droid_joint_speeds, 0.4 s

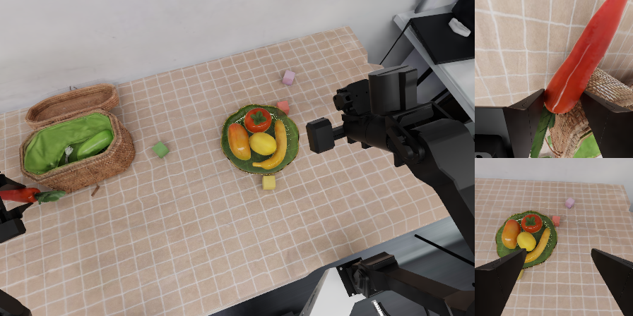R joints 0 77 80 -54 0 -1, 353 -299 254, 65 0 -76, 2 -100 1, 85. L joints 27 135 127 -69 21 -70, 482 472 94, 35 -23 -91, 94 11 33, 41. Camera 146 2 756, 36 -13 -93, -33 -94 0

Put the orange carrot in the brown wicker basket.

[0.00, 0.00, 0.00, 0.00, 0.00, 0.00, 0.00, 0.00, -0.04, 0.02, -0.01, -0.01, -0.04, 1.00]
